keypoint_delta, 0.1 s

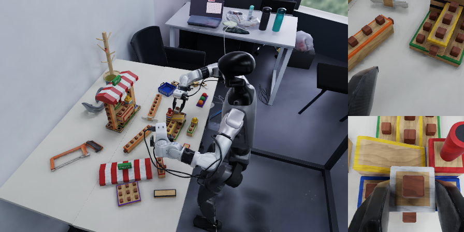R 18 889 963, -27 71 -65, -92 0 38, 31. L -58 856 750, -8 51 86, 100 1 9, 71. Camera 972, 0 70 72, 100 0 0

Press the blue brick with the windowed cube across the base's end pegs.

R501502500491499504512499496 L500500500495500500504500501
